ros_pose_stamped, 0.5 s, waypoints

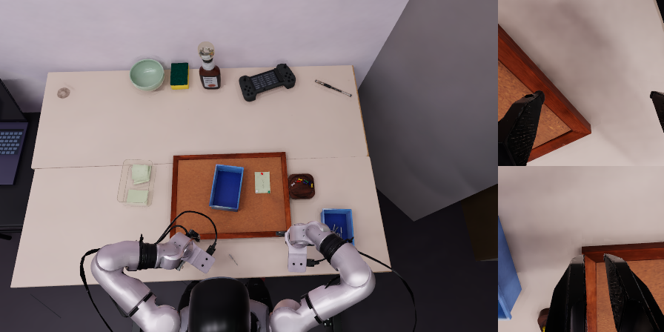R 212 -191 82, 1 0 -100, 4 100 0, 15. L 193 126 58, -1 1 -100, -84 54 1, 81. Camera 67 -46 1130, 35 -2 -94, -3 -100 1
right_pose: {position: {x: 0.2117, y: -0.1910, z: 0.0823}, orientation: {x: 0.021, y: 1.000, z: -0.002, w: 0.003}}
right_gripper: {position: 0.0151}
left_pose: {position: {x: 0.1930, y: 0.1255, z: 0.0584}, orientation: {x: -0.478, y: 0.878, z: 0.006, w: 0.000}}
left_gripper: {position: 0.0813}

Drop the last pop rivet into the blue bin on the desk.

right_pose: {position: {x: 0.1948, y: -0.0786, z: 0.0680}, orientation: {x: -0.153, y: 0.988, z: -0.001, w: 0.003}}
right_gripper: {position: 0.0155}
left_pose: {position: {x: 0.1954, y: 0.2037, z: 0.0673}, orientation: {x: -0.546, y: 0.838, z: 0.005, w: -0.004}}
